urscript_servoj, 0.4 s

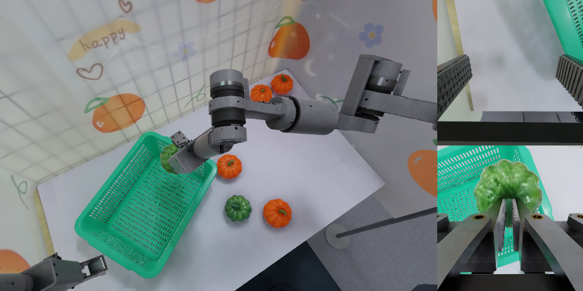R joints -8 106 58 -61 30 98 55, 503 115 204, 42 14 -89, 19 -98 -7, 7. L joints 39 80 -92 -111 -54 150 -54, 376 435 143, 1 0 -100, -2 -100 0, 81. Camera 239 162 775, 39 -23 -89, -52 -86 0
servoj([-0.1470, 1.8518, 1.0124, -1.0672, 0.5175, 1.7077, 0.9530]) # right
rq_move(234) # right
servoj([0.6798, 1.3878, -1.6111, -1.9437, -0.9382, 2.6232, -0.9339]) # left
rq_move(0) # left

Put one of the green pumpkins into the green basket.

servoj([-0.2317, 1.9512, 0.8537, -0.8504, 0.4861, 1.3929, 0.8597]) # right
rq_move(247) # right
